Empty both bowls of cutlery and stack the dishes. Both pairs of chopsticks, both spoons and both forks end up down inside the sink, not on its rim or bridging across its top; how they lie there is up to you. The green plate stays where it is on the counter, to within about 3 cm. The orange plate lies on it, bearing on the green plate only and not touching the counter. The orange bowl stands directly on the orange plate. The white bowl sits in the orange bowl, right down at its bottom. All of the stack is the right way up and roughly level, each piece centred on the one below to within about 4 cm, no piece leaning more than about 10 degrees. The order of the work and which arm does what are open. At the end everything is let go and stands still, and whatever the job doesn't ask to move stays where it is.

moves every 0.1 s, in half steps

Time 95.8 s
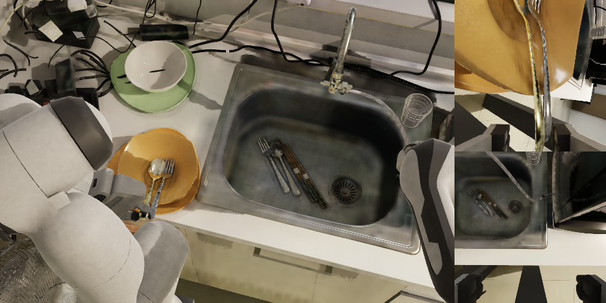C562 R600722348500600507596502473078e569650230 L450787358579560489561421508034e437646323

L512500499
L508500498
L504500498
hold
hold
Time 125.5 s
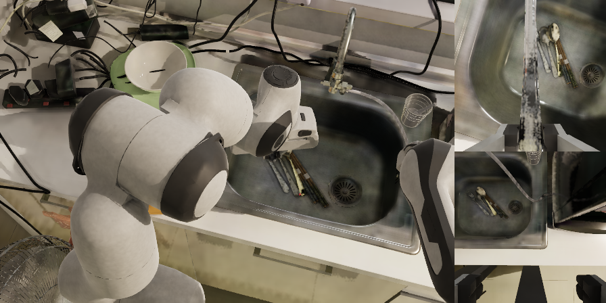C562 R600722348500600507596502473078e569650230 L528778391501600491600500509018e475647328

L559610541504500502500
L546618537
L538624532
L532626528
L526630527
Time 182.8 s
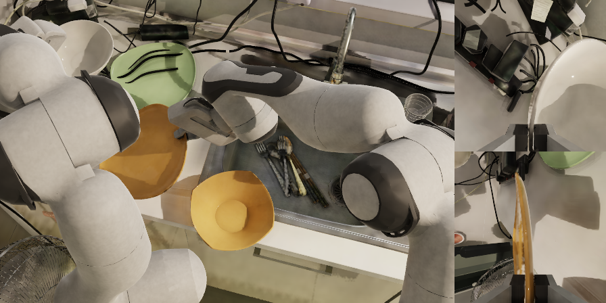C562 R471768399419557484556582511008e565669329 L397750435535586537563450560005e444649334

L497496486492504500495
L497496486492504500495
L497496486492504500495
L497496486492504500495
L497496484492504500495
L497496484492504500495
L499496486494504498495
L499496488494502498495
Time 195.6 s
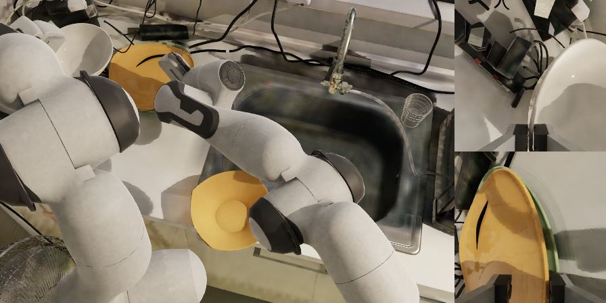C562 R466795451451578539561563451030e534713336 L396749433535588533564452560004e444649334

R527498478493502490500
R532494472
R540492466
R553478447498494498500
R560466424498488500500
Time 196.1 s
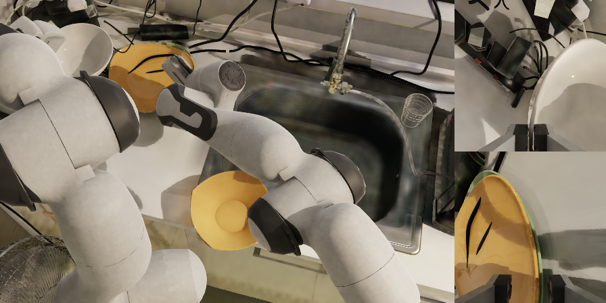C562 R470795449454580538563560451030e535709335 L396749433535588533564452560004e444649334

R552466429498488502500
R549456415498484502500
R546448403498478502500
R546444391500474502500
R540452401500478502500
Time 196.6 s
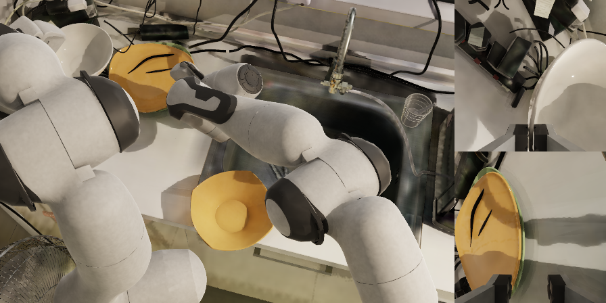C562 R476789439448579533566561457030e542693335 L396749433535588533564452560004e444649334

R546450399500478502500
R550452395502474502500
R555452386502472502500
R548458401502476500500
R556460398502474500500
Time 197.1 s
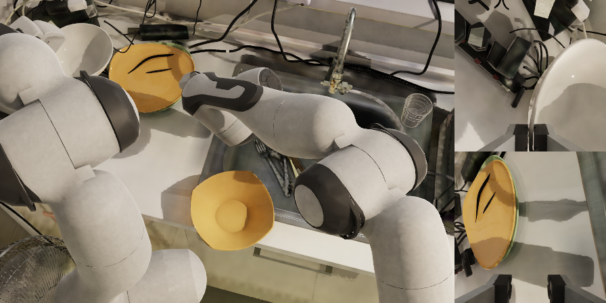C562 R482783428443578527570562466030e552680332 L396749433535588533564452560004e444649334

R560462396502470502500
R565464388500466504500
R558468402500470504500
R564470404500470504506
R566472402502468504506
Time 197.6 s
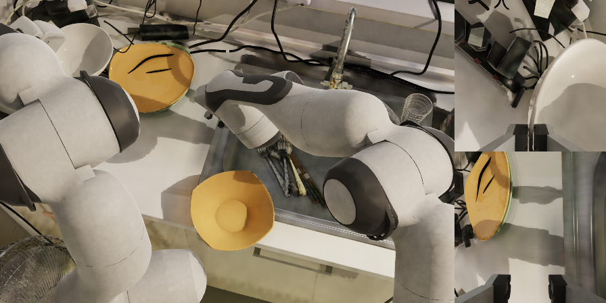C562 R492780417439577517574564477033e561670328 L396749433535588533564452560004e444649334

R572474396502464504505
R561476406502472504500
R565476408502472504500
R567478406504468506500
R574480399504464506500
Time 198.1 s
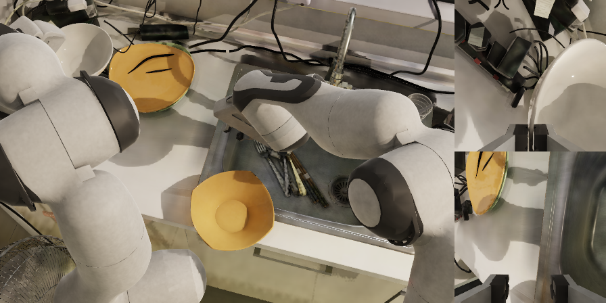C562 R503778406435576505575565489034e568663323 L396749433535588533564452560004e444649334

R563482412504472506500
R567482412504470506507
R569484410506468504507
R574484403506464504505
R563486416506470502500
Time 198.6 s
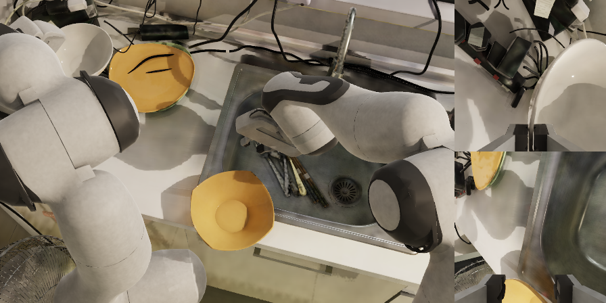C562 R515777396432573494573568501040e574658319 L396749433535588533564452560004e444649334

R567486414504468502500
R567488412506466504500
R567488412506466504500
R565490416506470504500
R546488431506478502500
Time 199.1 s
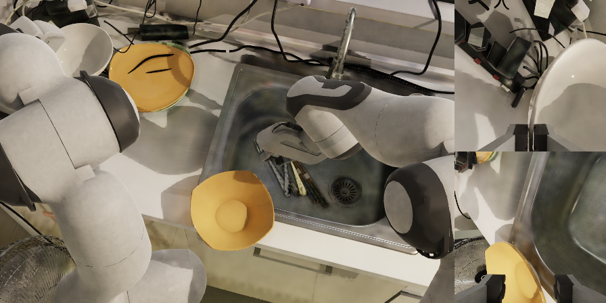C562 R526777387432571483570570513040e578655315 L396749433535588533564452560004e444649334

R532494434506480502506
R520500437506480502506
R516504437506480502505
R516504439506482504500
R519502445506484504500
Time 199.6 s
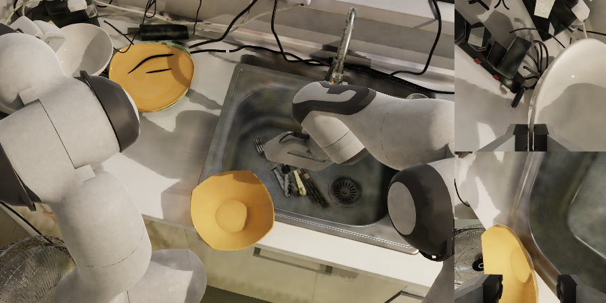C562 R529779382433571479569570518045e579654314 L396749433535588533564452560004e444649334

R519500447506484504500
R519498449506484502500
R517498451506486502500
R515498453504486502500
R513496457504488504500
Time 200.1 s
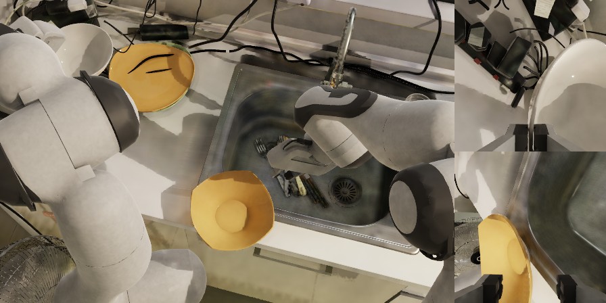C562 R530780379434571475568571521045e579654314 L396749433535588533564452560004e444649334

R512492461506490504500
R510492465506492504500
R508492465506492502500
R506492466506492502500
R506492468506492502500
R506490468506492502500
R506490468506492502500
R506490468506492502500
R506490468506492502500
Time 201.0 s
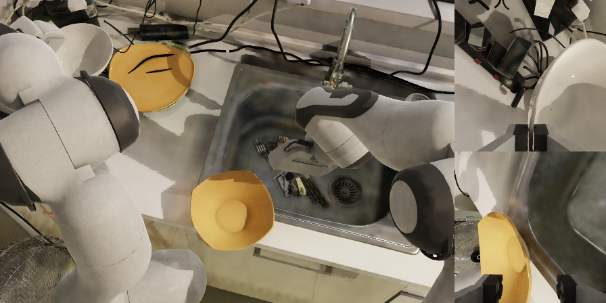C562 R531780378434571475567571522045e579654314 L396749433535588533564452560004e444649334

R506490468506492502500
R506490470504494502500
R505492476
R501494486
R500496494
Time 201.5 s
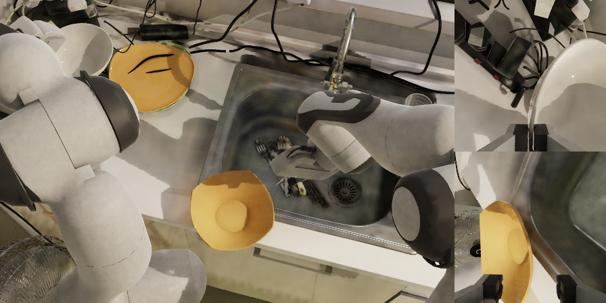C562 R532779374435571474567570525045e579653311 L396749433535588533564452560004e444649334

hold
hold
hold
hold
hold
hold
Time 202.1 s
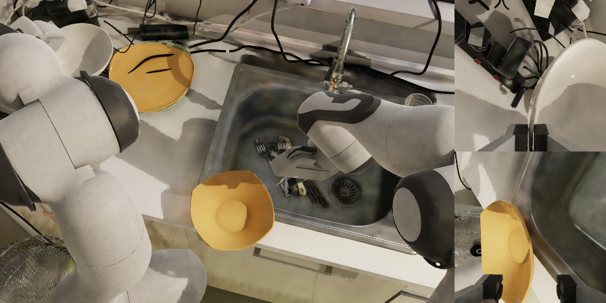C562 R532779374434571474566571525045e579652311 L396749433535588533564452560004e444649334

R478522493
R457544487500498502500
R455548487
R449562491
R447570493
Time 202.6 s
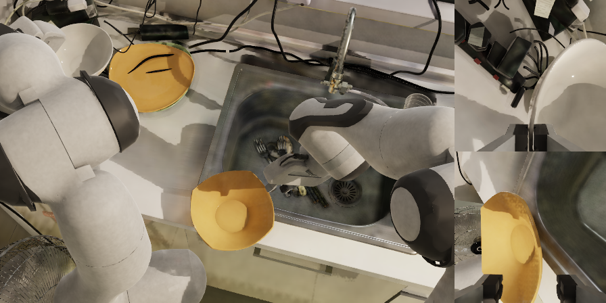C562 R527782370434570472565571527045e578653313 L396749433535588533564452560004e444649334

R450570497
R452566499
R462556502
R468546508
R477536513
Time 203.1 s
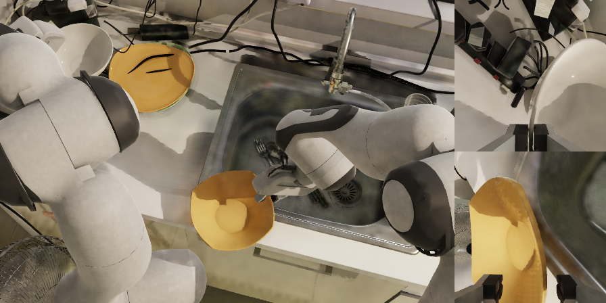C562 R522789367434570472565572527045e577657317 L396749433535588533564452560004e444649334

R481530517
R483526519502504498491
R483526519502504498491
R483526519502504498483
R483524517502504498483
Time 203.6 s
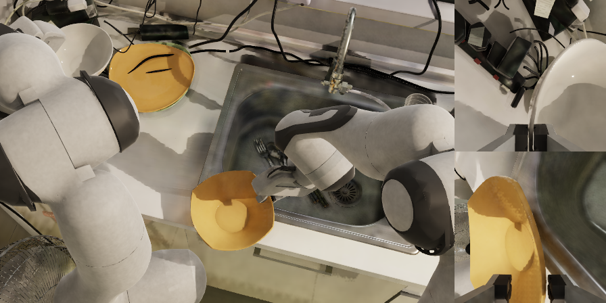C562 R522789367434570472565571527019e577657317 L396749433535588533564452560004e444649334

R483524517502504500483
R483524517502504500493
R483524517502502500492
R483524515502502498495
R483524515500502498495
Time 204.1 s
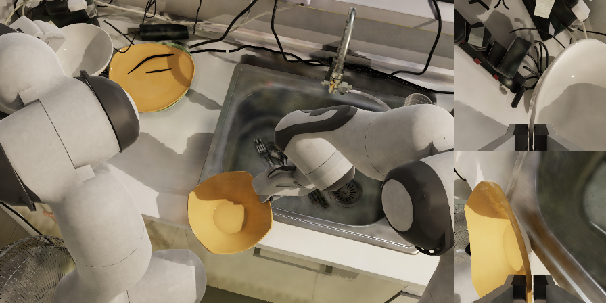C562 R521789367434570472565571527006e577657317 L396749433535588533564452560004e444649334

R483524515500502498495
R487502517498502504495
R491478519496502508495
R495456520495502512495
R501436522495504514495
R505444522497504512495
R503458518498504506495
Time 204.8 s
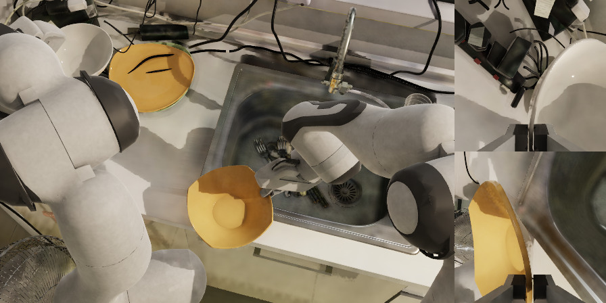C562 R522783369430565471560576526006e578655315 L396749433535588533564452560004e444649334

R499476514
R494490508
R492494504
R492496504
R492496504
R492496504
R492496504
R492496504
R494496506
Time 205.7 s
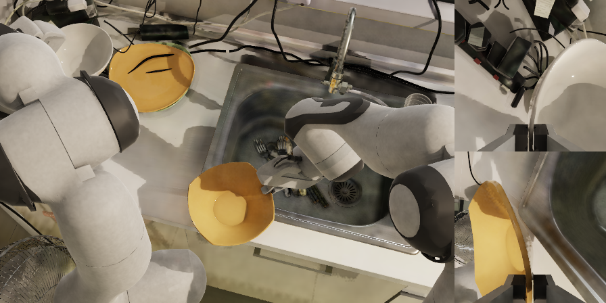C562 R522781369430565471559576526006e579654314 L396749433535588533564452560004e444649334

R494496506
R494496506
R494496506
R474492528498514498495
R453486549500524494495
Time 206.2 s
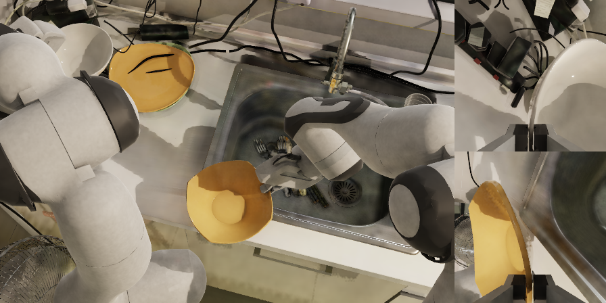C562 R521780371428564473560577522006e578654314 L396749433535588533564452560004e444649334

R436484566499530490495
R428488572501532488495
R424490573501532486495
R426494573501534486495
R426498575501534488495
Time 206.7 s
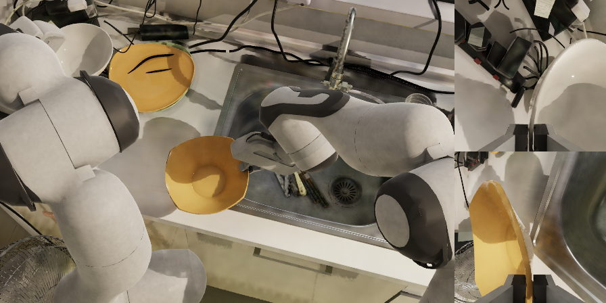C562 R508775382429569487569572509006e573655314 L396749433535588533564452560004e444649334

R429502578501536488495
R429508580501536490495
R427512583501536490495
R425514585501536490495
R425514587501536490495
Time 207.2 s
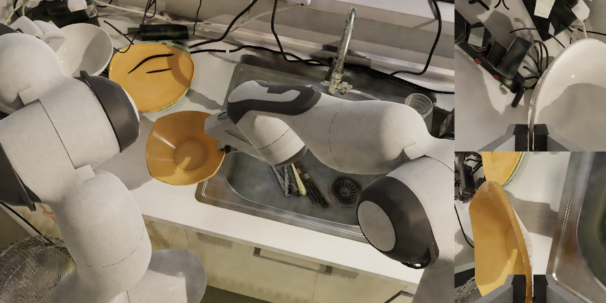C562 R495771394433574503574567493006e567657316 L396749433535588533564452560004e444649334

R446520567502526494495
R450522571502526494495
R455524579502528494495
R449522591502532492495
R456524577502524494495
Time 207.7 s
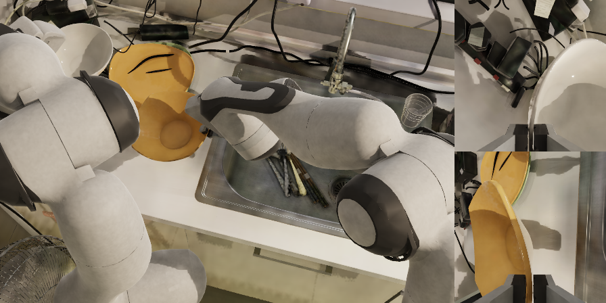C562 R485769405436575514573566479006e561662320 L396749433535588533564452560004e444649334

R453526581504522496495
R453530589504524496495
R452532601506528498495
R461532584506522498495
R461538588506522500495
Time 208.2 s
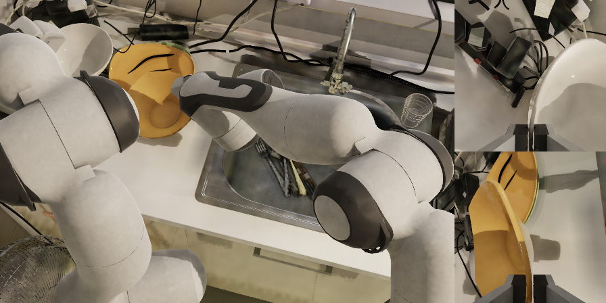C562 R477770416438575523568566469006e554669325 L396749433535588533564452560004e444649334

R464542594506524502495
R462542608508528506495
R469540590508522504495
R470546594508522506495
R470550598508522508495
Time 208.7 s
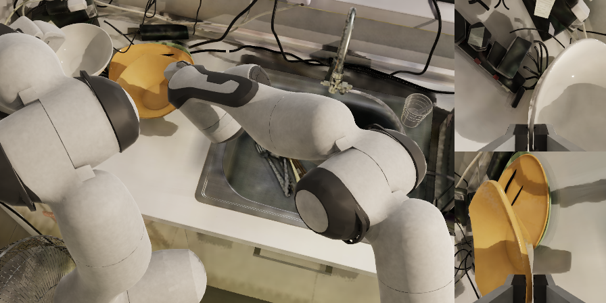C562 R471772428437572531561569462006e550678330 L396749433535588533564452560004e444649334

R470550608509524510495
R475546592508522508495
R479554583508520506495
R484558573508518504495
R486558567508516504495
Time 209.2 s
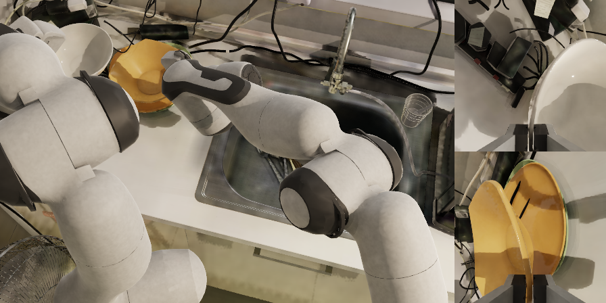C562 R466777441436567538551574456006e545692336 L396749433535588533564452560004e444649334

R490554561508516502495
R493550555508514502495
R497544548508512500495
R499538542508510498495
R502536534508510496495
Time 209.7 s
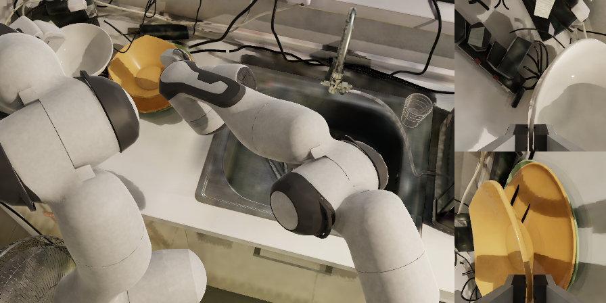C562 R463782446436564542547576454006e543701338 L396749433535588533564452560004e444649334

R506536528506508494495
R507536522504506494495
R509536519504506492495
R509536519504504492495
R509538517504504492495
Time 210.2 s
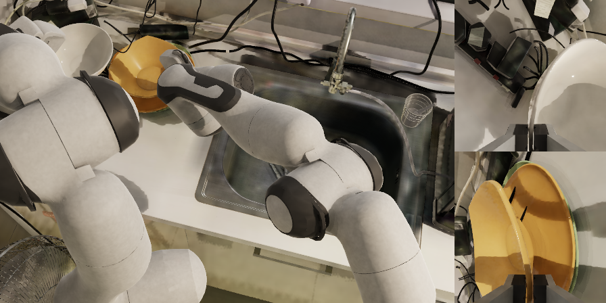C562 R463784447437566542547575453006e541703338 L396749433535588533564452560004e444649334

R507534518504504492525
R507532518504504494525
R507528518504502494521
R509530515504502496500
R511532513502502494500
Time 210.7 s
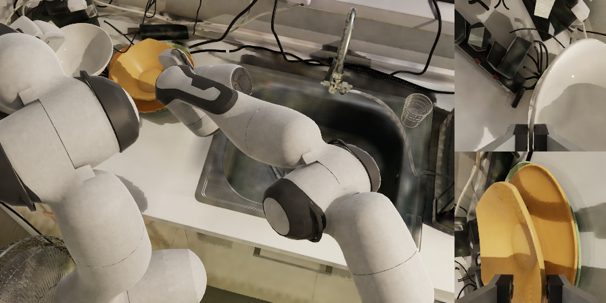C562 R463784448438566543547575453027e540704337 L396749433535588533564452560004e444649334

R511534513502502494500
R511534513502502494500
R511534511
R511534511
R511534511
R511534511
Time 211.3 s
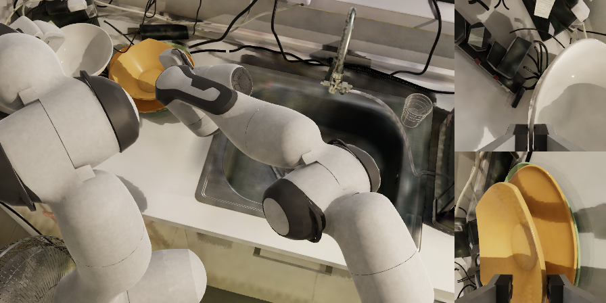C562 R463784448439566543547574453028e540704337 L396749433535588533564452560004e444649334

R511534511
R509530512
R505522510
R502512508
R500502506
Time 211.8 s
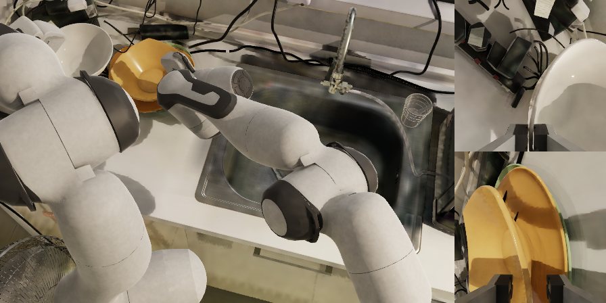C562 R464789449440567543549574453028e540707338 L396749433535588533564452560004e444649334

R500498504
hold
hold
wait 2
R513484487
R527468476
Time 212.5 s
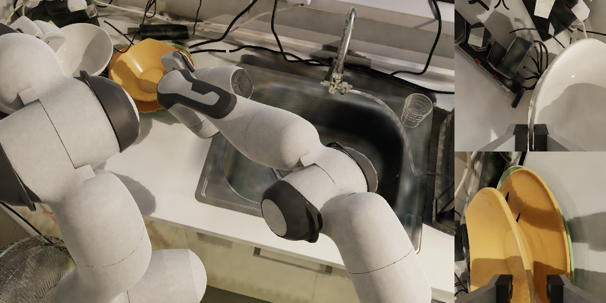C562 R464788449440567544548574453028e540707338 L396749433535588533564452560004e444649334

R544452457
R558438438498498498500
R554442439498494498500
R562440428496492494506 L529502488498494498496
R569442418493490490506 L557504479498490496496
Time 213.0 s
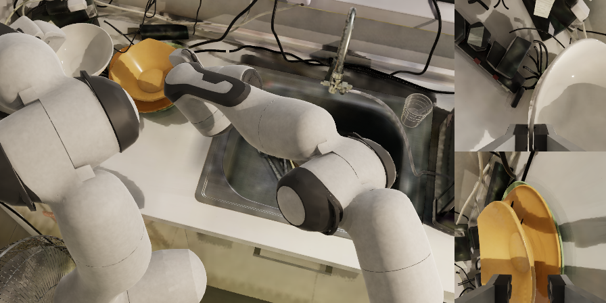C562 R471781446441567545548574453031e546696338 L397750433535588533564452560004e444649333

R577444407493490486500 L582508467496484494496
R561456418493492488500 L574502466498486496496
R563456412493492488500 L584496457500484496496
R569454410493490488500 L589490451500480496496
R578452403493490486500 L599490444500478494496
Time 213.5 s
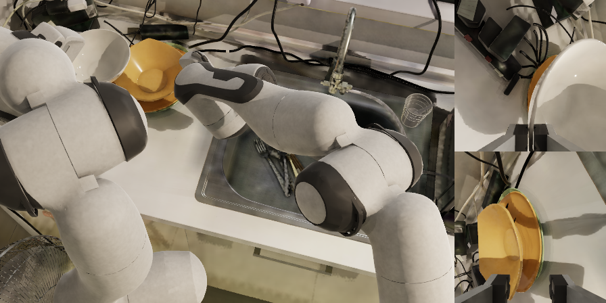C562 R480775437444572542554570452033e551682333 L409753431534588533558453566004e447647330

R567460418493492490500 L581488449500482494496
R571456414493490488507 L583490449500482494496
R573454410493490488507 L585492449498480494496
R580452403491488487505 L593496448498478494496
R567460416493490490500 L577494455500482496496
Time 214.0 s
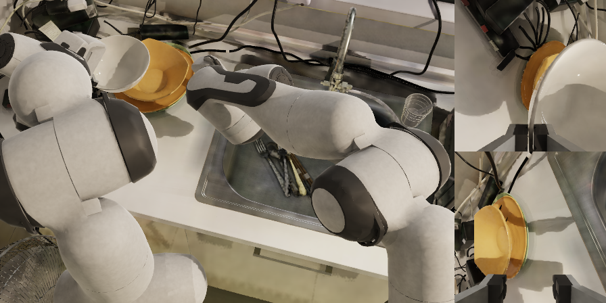C562 R490768428448576539559565452039e555670326 L422754426534588534550453573004e450644323

R571458414491490490500 L580496461498482496496
R573456410491490488500 L580498465498480494496
R580456403491490487500 L588502469498478492496
R567464416491492488500 L570500472498482494496
R569460412491492488507 L567506482496482494496
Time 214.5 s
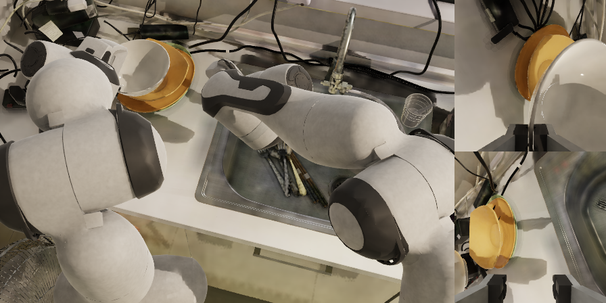C562 R499762420451580536564560453040e559660317 L435756424533588534542454578004e453643319

R571458408491490488507 L564508492496480494496
R578456401491490487505 L566514502496478492496
R565464412491492490500 L552512501496484496496
R548474427494494494500 L547524515494484496496
R531486442494496496500 L540530526492482494496
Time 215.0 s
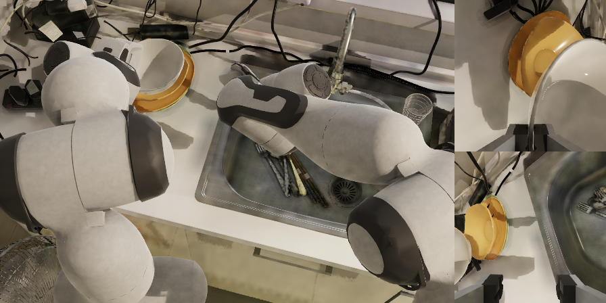C562 R508756412454583533568556453044e563653308 L445758426534588535533455583004e455643321

R521496455496496496500 L536534536492482494496
R518502461496496496500 L526528533494486496496
R516500465496496498500 L522524535496488498496
R516500465 L520520533496488498496
R514498467 L520516531496488498496
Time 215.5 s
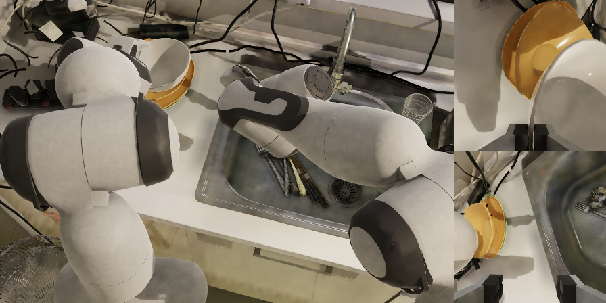C562 R508756411455583532568556453044e563652307 L450762431534588533526457587004e456645328

R514498467 L518514527496488498496
R514498467 L517512523498490498496
R514498467 L515512521498490498496
R514498467 L515510519498490498496
R514496469 L515510519498490498496
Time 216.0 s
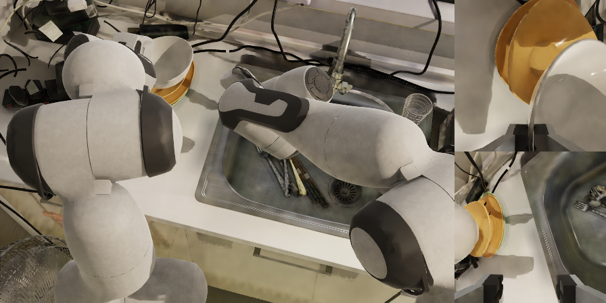C562 R509756409455584531569555453044e564651306 L452765434534588533522459588004e457647332

R513494475 L513508517498492498496
R509494483 L511506513500494500496
R506496494 L509504510
L506502506
L506500504
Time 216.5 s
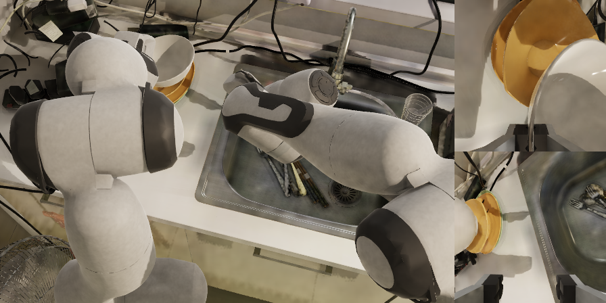C562 R510755406455584530569554453044e564650303 L453766436535588533521459589004e457647334

R498502504 L506500502
R498502504 L506500502
R498502504
R498502504
R498502504
R498502504
R496502504
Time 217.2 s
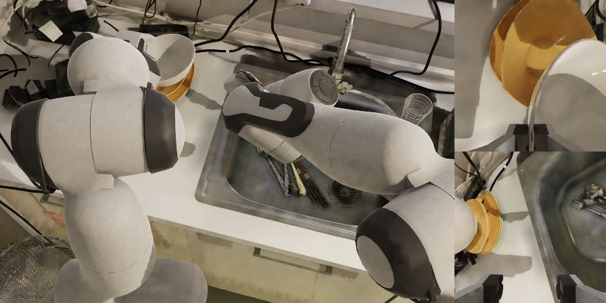C562 R511755406455584530569554453044e565650303 L453765436534588533520459589004e458647334

R496502504
R496502504
R496502504 L496500498
R498502504 L496500498
R498502504
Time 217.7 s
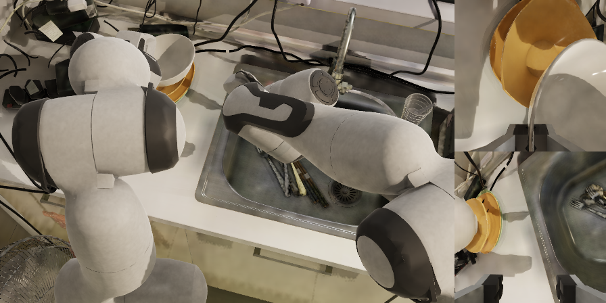C562 R511755406455584530570554453044e565650303 L453766436533588534519459589004e458648334

R498502504
R498502504
R496502504
R496502504 L488518503
R496502504 L476536505
R498502504 L463548516502502504496
R498502504 L456554527504502508496
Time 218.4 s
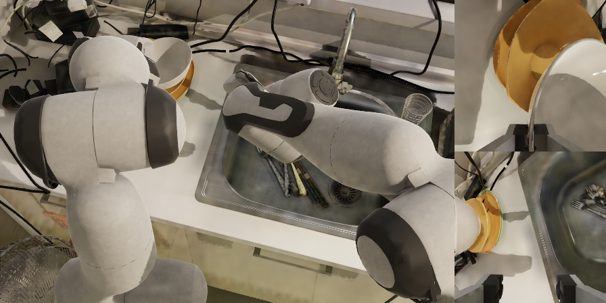C562 R510755406455584530570554453044e565650303 L451770436533588534518459589004e458649337

R498502504 L454552535511502515496
R498502504 L460546536515504521496
R498502504 L474532528513504517496
R498502504 L483526523513504515496
R498502504 L485520521513504513496
